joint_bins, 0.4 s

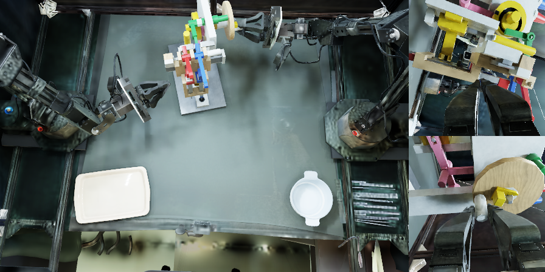R joints -56 11 41 -62 -71 -58, 241 -78 196, -3 100 0, 1 0 100, 15. L joints -21 -3 67 -59 -77 -90, 60 118 187, 57 -82 0, 30 21 93, 0. Camera -303 -5 972, 27 2 -96, 4 -100 -1

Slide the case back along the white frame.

134 114 142 133 131 127 0 128 128 128 128 128 128 0
